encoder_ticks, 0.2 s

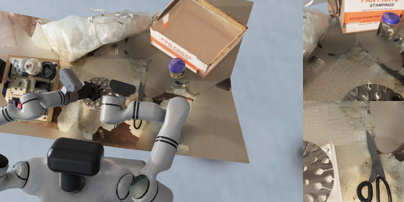R joints 70 92 -136 -104 -110 -96 279, 266 -101 114, 9 -8 -99, -17 -98 6, 10. L joints -30 -89 125 111 134 54 -200, 356 32 124, 40 -54 -74, -72 -69 11, 14. Camera 79 -243 1462, 19 4 -98, 12 -99 -2
2848,3090,500,867,795,956,5221,10,1701,1030,3475,3315,3575,2665,-232,14

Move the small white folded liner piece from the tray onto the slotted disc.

2848,3090,500,867,795,956,5221,1,1702,1026,3480,3317,3580,2662,-230,0
